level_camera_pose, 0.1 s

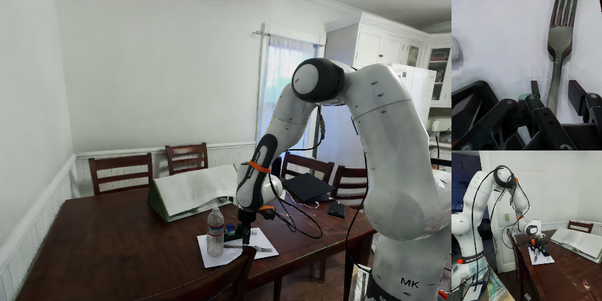R 93 563 796, 1 100 1, -7 1 -100, 38. Camera 589, 0 21 98, 100 -2 0
R523641449501600501493501400038

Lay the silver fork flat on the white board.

R523625448500600500493500400078
